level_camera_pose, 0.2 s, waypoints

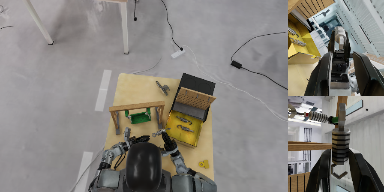R 117 917 216, -49 -44 75, -4 -85 -53, 20. L 40 935 191, 91 -26 31, -6 -84 -53, 27. Camera 1073, 2 91 42, 100 -2 0
R529729304451456575496415447020 L510734298591474531494416447027

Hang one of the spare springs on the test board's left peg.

R529729304451456575496415447000 L511734298591474531494416446026
